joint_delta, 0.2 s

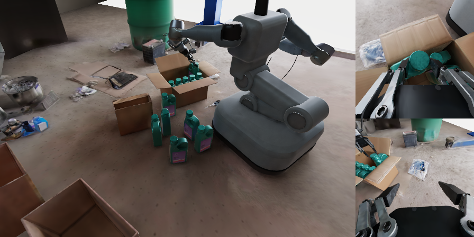R joints -122 70 70 135 27 -29 -29, 297 -337 361, 78 20 -59, 25 -97 -1, 101. L joints 160 64 -95 -58 -46 -17 67, 486 23 280, -32 -56 -77, -86 50 0, 48. Camera -709 1080 1105, 60 -43 -68, -58 -81 0

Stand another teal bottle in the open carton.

L542529514555504470486457
